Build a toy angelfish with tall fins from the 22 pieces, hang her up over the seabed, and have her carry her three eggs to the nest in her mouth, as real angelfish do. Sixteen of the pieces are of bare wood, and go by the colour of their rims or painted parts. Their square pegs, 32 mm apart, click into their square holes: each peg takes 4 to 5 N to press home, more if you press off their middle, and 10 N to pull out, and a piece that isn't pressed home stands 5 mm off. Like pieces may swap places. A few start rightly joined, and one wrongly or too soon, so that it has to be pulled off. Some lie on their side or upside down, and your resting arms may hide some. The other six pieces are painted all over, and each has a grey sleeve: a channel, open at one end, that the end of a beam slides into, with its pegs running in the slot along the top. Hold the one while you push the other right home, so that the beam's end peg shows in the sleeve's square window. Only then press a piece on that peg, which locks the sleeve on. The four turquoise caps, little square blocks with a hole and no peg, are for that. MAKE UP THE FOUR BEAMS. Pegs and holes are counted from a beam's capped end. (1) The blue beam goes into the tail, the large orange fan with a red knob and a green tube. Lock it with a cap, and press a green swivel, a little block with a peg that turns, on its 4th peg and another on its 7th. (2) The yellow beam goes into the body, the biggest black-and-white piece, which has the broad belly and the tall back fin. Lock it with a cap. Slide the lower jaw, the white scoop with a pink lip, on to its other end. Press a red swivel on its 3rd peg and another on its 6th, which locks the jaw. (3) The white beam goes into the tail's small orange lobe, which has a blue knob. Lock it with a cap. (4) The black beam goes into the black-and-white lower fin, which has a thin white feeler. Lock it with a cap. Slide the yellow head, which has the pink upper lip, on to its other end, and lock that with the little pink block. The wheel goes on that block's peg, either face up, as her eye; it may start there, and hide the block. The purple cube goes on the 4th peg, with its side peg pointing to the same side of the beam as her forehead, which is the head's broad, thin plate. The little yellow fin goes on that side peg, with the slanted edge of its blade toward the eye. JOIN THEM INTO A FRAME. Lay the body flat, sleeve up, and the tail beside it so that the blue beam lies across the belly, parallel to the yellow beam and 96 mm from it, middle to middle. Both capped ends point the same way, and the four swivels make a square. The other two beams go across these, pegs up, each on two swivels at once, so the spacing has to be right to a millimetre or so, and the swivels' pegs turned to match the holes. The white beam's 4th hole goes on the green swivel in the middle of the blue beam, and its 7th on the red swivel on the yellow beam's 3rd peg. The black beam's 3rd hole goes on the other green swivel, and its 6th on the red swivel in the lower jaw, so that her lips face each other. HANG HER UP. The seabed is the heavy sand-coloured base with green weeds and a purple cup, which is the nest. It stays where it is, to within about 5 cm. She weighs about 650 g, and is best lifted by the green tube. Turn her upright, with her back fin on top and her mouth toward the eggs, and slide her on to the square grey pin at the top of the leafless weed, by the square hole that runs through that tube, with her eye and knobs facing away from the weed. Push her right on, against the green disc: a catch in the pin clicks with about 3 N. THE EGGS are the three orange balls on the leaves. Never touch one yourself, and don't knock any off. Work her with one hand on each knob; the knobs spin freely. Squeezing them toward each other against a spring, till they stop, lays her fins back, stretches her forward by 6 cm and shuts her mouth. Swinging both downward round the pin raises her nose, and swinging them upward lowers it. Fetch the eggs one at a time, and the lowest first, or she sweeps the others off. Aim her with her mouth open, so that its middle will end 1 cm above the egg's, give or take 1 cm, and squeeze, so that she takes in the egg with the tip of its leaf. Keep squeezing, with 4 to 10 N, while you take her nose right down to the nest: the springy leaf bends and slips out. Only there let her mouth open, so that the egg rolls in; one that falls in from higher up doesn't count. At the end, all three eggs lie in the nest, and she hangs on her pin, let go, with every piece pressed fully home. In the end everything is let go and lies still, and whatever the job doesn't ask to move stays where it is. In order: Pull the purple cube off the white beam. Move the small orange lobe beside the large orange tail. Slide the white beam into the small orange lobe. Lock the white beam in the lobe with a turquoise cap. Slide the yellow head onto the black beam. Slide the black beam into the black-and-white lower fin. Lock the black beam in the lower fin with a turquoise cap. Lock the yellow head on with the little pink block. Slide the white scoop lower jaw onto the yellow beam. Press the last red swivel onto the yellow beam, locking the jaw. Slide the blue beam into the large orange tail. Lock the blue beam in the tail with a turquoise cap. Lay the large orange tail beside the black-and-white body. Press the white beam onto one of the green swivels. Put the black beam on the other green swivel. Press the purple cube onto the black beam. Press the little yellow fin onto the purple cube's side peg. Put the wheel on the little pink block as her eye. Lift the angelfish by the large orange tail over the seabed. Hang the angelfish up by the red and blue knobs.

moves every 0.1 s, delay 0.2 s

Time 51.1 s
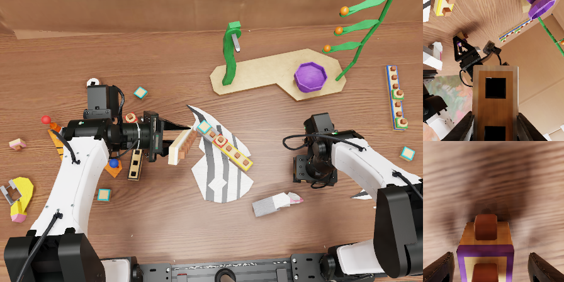C570 R561715305500600501600501490057 L485668320589542518507447584031

R498461513515488504520 L529514500501500494490
R498464510514488504510 L528516496498500494490
R497465506513486504500 L518527491493499494490
R497467502512484504500 L509538492494499494490
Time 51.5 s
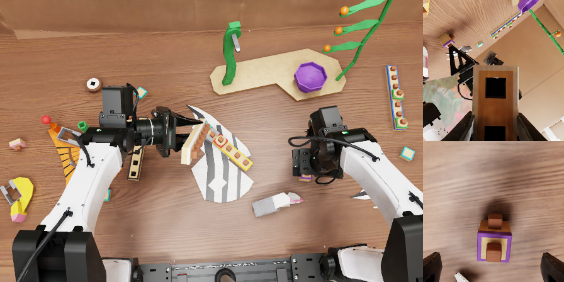C570 R560706309497599515600503500077 L492671323591534522504439579031

R497471501510486504500 L506539490494499495490
R496468500512484505500 L505542488493500495490
R496466497513482506500 L505540489496501495490
R495460497515479506500 L505539489495501496490
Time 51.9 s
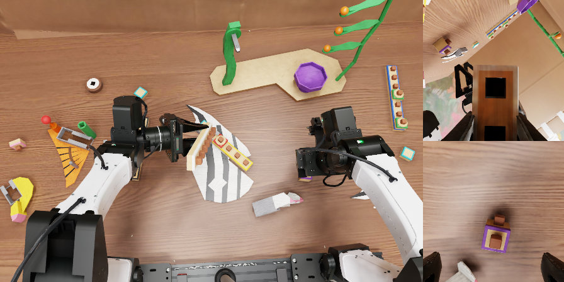C570 R560700309492597523599505512077 L493680324593529524499436577031

R493459496516478506500 L504538488494501497490
R490459497516477506500 L504533488494501499490
R489457498517476507500 L504532489495501500490
R487452500519476507500 L504523489496501500490
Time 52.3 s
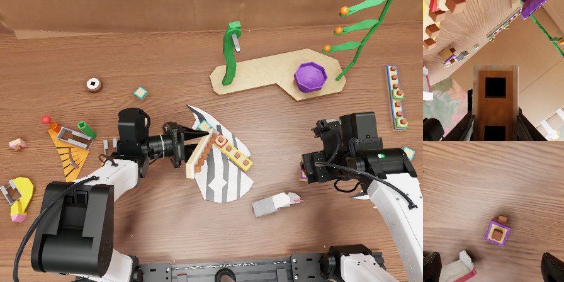C570 R560690307482593533595507530077 L493690324594525524497436577031

R486446503521475507500 L504514490496501500490
R483443504523475508500 L504507490497501500490
R482443503523475508500 L504505491
R479444501523475508500 L504506491
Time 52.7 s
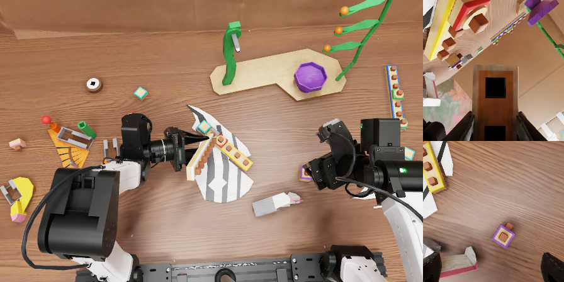C570 R558678306467585542585507552077 L493695323594525524497438578031

R476444500523475507500 L504506491
R471447498524475507500 L504506491
R468449495524476508500 L504506491
R463457493523476508500 L504506491
